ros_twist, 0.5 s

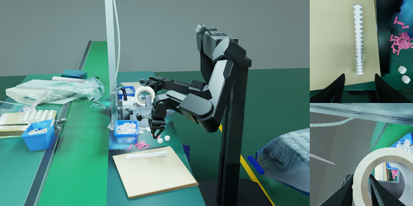R 367 -252 229, 67 75 4, 11 -4 -99, 26. L 361 222 141, 16 -7 -98, 8 -99 9, 50. Camera 527 1781 877, -10 -93 -34, -99 11 0

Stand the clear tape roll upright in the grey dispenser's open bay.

right_twist: {linear: {x: 0.000, y: -0.020, z: -0.019}, angular: {x: 0.00, y: 0.00, z: 0.00}}
right_gripper: {position: 0.004}
left_twist: {linear: {x: 0.000, y: 0.000, z: 0.000}, angular: {x: 0.00, y: 0.00, z: 0.00}}
left_gripper: {position: 0.050}
